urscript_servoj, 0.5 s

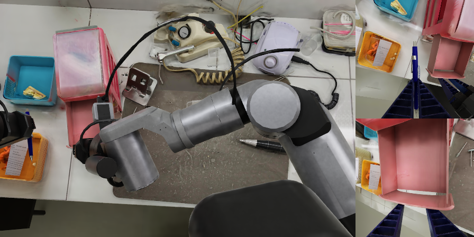R joints -105 -11 85 -85 -70 56 24, 329 223 152, 32 37 -87, -5 -91 -40, 41. L joints -42 89 -21 -102 98 87 56, 373 345 247, 16 -16 -97, 11 -98 17, 9. Camera 135 57 1072, 24 -5 -97, -21 -98 0
servoj([-1.8332, -0.1860, 1.4876, -1.4912, -1.2140, 0.9768, 0.4182]) # right
rq_move(154) # right
servoj([-0.7249, 1.5519, -0.3726, -1.7788, 1.7048, 1.5213, 0.9703]) # left
rq_move(233) # left

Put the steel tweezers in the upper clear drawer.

servoj([-1.9013, -0.2857, 1.4458, -1.6917, -1.2249, 1.0827, 0.5728]) # right
rq_move(177) # right
rq_move(255) # left
